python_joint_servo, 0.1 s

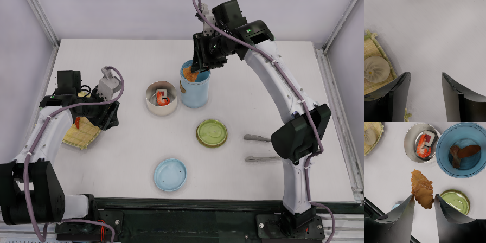R joints 29 119 130 -62 -17 12, 408 -17 262, 40 55 -74, 48 -81 -35, 25. L joints 4 77 55 -37 34 37, 306 250 138, 48 -52 -71, -69 -72 6, 41. Camera -175 13 945, 50 2 -87, 2 -100 0
right.servo_j([0.503, 2.072, 2.277, -1.087, -0.295, 0.202])
right.gripper.move(0.025)
left.servo_j([0.067, 1.338, 0.957, -0.648, 0.593, 0.640])
left.gripper.move(0.041)

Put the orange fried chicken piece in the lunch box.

right.servo_j([0.525, 2.138, 2.364, -1.080, -0.174, 0.125])
right.gripper.move(0.018)
left.servo_j([0.172, 1.421, 1.046, -0.741, 0.554, 0.709])
